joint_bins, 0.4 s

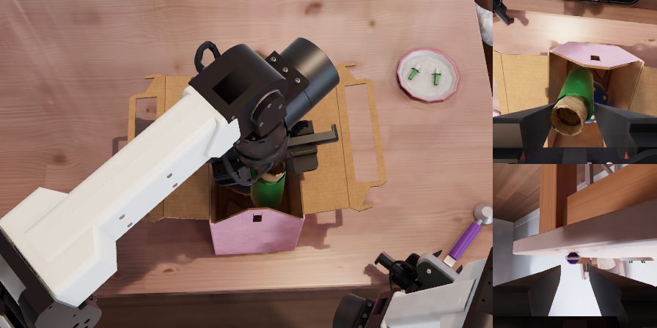R joints 59 101 21 -35 61 117, 183 -281 24, 65 -60 -46, 68 73 0, 34. L joints -51 116 121 -86 -2 -55, 274 -11 208, 10 -11 -99, -10 99 -12, 45. Camera -2 29 885, 39 -2 -92, -4 -100 0

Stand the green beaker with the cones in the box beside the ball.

128 128 128 128 128 128 101 128 129 126 130 128 128 86
